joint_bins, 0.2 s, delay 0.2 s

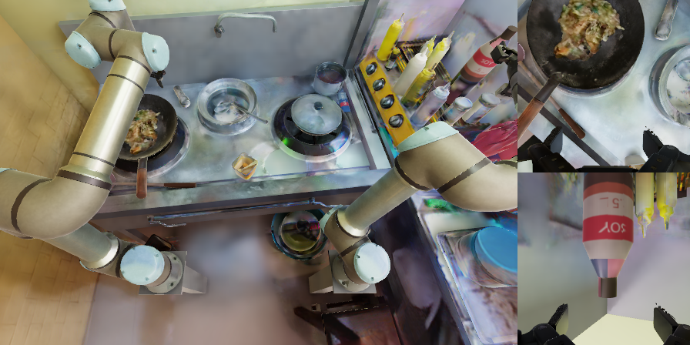R joints 29 -70 57 21 49 -184, 615 -842 464, 94 -33 -10, 34 94 0, 88. L joints 76 -85 72 -77 -90 119, 536 367 343, 0 0 -100, 74 -68 0, 88. Camera -129 -2 1016, 46 -1 -89, -1 -100 0

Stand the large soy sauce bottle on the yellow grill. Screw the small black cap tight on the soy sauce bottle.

done
